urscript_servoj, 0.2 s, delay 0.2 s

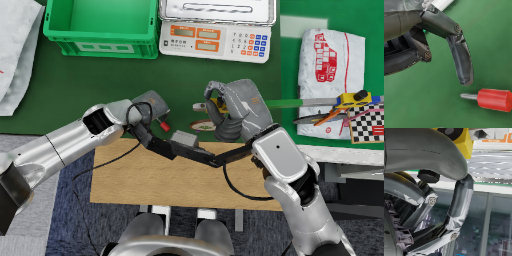R joints -27 -3 33 -121 58 50 19, 386 -34 331, 35 39 -85, 90 11 42, 0, tips 59 148 87, 64 132 127, 26 100 80, 22 99 84, 8 124 87. L joints -47 12 -71 -62 -41 -28 1, 388 96 46, -7 6 -100, -76 64 9, 37, tips 42 -129 119, 23 -143 148, -11 -109 87, -17 -112 85, -26 -133 88. Camera 209 -22 908, 20 2 -98, 9 -100 0
servoj([-0.4750, -0.0539, 0.5782, -2.1193, 1.0045, 0.8728, 0.3257]) # right
rq_move(255) # right
set_thumb([0.059, 0.148, 0.087]) # right
set_index([0.064, 0.132, 0.127]) # right
set_middle([0.026, 0.100, 0.080]) # right
set_ring([0.022, 0.099, 0.084]) # right
set_little([0.008, 0.124, 0.087]) # right
servoj([-0.8249, 0.2110, -1.2310, -1.0834, -0.7209, -0.4872, 0.0148]) # left
rq_move(166) # left
set_thumb([0.042, -0.129, 0.119]) # left
set_index([0.023, -0.143, 0.148]) # left
set_middle([-0.011, -0.109, 0.087]) # left
set_ring([-0.017, -0.112, 0.085]) # left
set_little([-0.026, -0.133, 0.088]) # left

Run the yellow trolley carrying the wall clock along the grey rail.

servoj([-0.4719, -0.0764, 0.5636, -2.1339, 0.9999, 0.8764, 0.3119]) # right
servoj([-0.8227, 0.2126, -1.2303, -1.0830, -0.7207, -0.4862, 0.0111]) # left
rq_move(156) # left
